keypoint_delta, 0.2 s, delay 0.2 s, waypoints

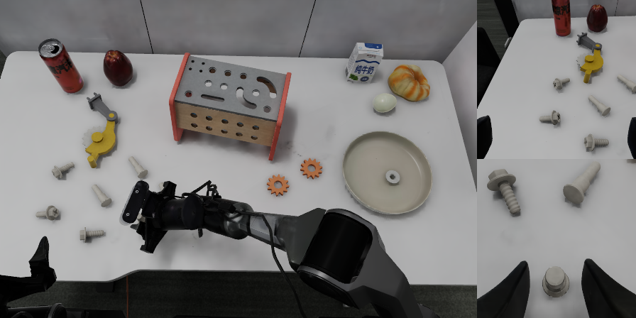R -185 799 225, -66 73 17, 25 1 97, 37. L -340 608 119, -15 53 84, 99 10 12, 100. Camera 851, 2 91 41, 100 -3 0

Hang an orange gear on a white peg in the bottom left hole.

R500500500510501535491500462
